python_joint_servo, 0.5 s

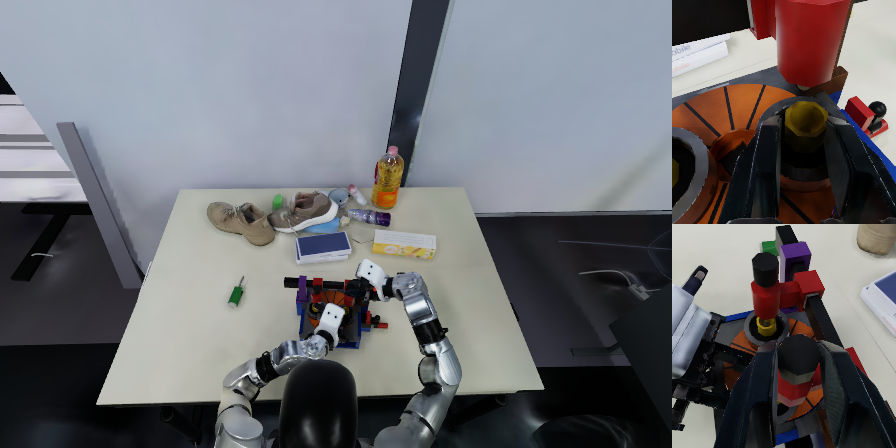R joints -84 -50 36 23 40 43 68, 372 -44 214, 19 83 -52, 98 -22 0, 21. L joints -53 23 -40 -18 -68 40 51, 353 -38 121, 85 -41 -34, -43 -90 2, 22. Camera -84 -17 987, 66 2 -75, 7 -100 3
right.servo_j([-1.460, -0.872, 0.635, 0.398, 0.706, 0.742, 1.185])
right.gripper.move(0.021)
left.servo_j([-0.926, 0.406, -0.706, -0.315, -1.195, 0.704, 0.885])
left.gripper.move(0.022)

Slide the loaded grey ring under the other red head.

right.gripper.move(0.000)
left.servo_j([-0.976, 0.380, -0.712, -0.218, -1.175, 0.696, 0.844])
left.gripper.move(0.000)
